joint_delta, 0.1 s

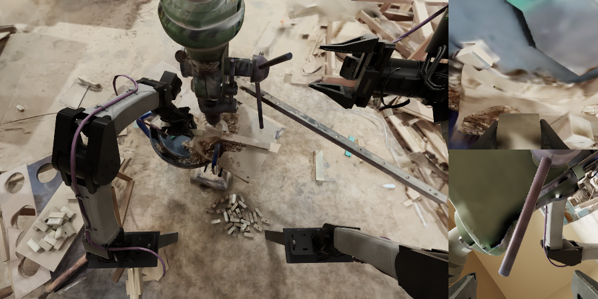R joints -7 82 91 -49 -73 84, 326 -189 423, 34 92 -18, -55 4 -84, 61. L joints -18 128 94 -55 26 -98, 380 107 34, -12 -42 -90, 98 -20 -3, 23. Camera 58 1 718, 35 -2 -94, -2 -100 1

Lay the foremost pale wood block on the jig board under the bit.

R500500502501502500499 L497512515512511494477
